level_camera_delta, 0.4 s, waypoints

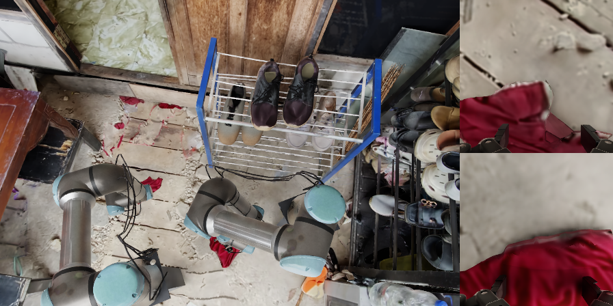R -27 1834 181, 0 100 0, 41 0 -91, 88. L -559 1803 431, 9 100 4, -89 10 -44, 87. Camera 1146, 0 94 35, 100 0 0

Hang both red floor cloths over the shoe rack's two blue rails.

R500501500 L500509495500500499501
